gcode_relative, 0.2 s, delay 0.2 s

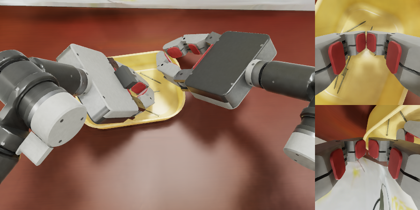R 632 54 58, 47 52 -71, -74 67 0, 9. L 558 104 14, 21 -42 -88, -89 -46 0, 10. Camera 313 112 769, 27 -5 -96, -6 -100 3

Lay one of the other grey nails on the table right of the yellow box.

T2 G91 G1 X-1.0 Y4.5 Z-0.4 A0.0 B0.0 C0.9 S9.7
